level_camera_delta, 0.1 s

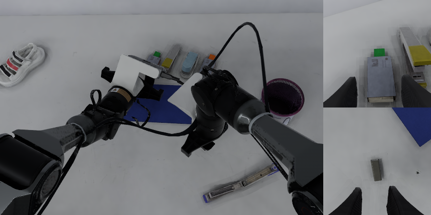R 98 816 320, 3 100 0, 68 -2 73, 21. L -41 830 503, 36 45 82, 91 2 -41, 38. Camera 868, 0 90 44, 100 0 0

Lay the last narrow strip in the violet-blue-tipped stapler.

R498501504500483502499 L500500500500500500499
